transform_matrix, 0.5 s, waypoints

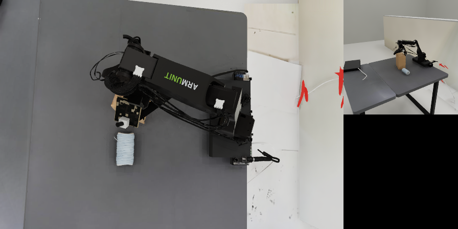R 134 -39 89, -23 8 -97, 93 -26 -24, 67. Camera 140 31 416, -14 -11 -98, -99 -3 15
matrix: 0.274 0.934 -0.230 0.134 0.962 -0.263 0.079 -0.039 0.013 -0.243 -0.970 0.089; gripper: 0.067

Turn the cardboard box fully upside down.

matrix: 0.274 0.939 -0.208 0.134 0.962 -0.265 0.072 -0.039 0.013 -0.220 -0.976 0.090; gripper: 0.020
